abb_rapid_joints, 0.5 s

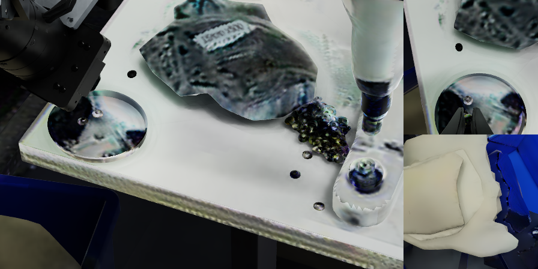R joints -12 77 99 -85 -6 -11, 274 -269 319, 47 0 -88, 1 -100 0, 98. L joints 42 110 69 -18 18 32, 371 498 61, 57 10 -81, 10 -99 -5, 8. Camera -97 -106 751, 50 49 -71, 68 -73 -3
T_ROB_R: MoveAbsJ [-11.8,77.0,99.0,-84.6,-5.8,-11.0], vmax, fine, tool0;
T_ROB_R: g_MoveTo 98.2;
T_ROB_L: MoveAbsJ [42.4,110.2,69.0,-17.9,18.2,32.3], vmax, fine, tool0;
T_ROB_L: g_MoveTo 7.8;

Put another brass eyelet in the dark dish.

T_ROB_L: MoveAbsJ [43.4,114.2,69.1,-19.2,19.1,34.0], vmax, fine, tool0;
T_ROB_L: g_MoveTo 2.9;
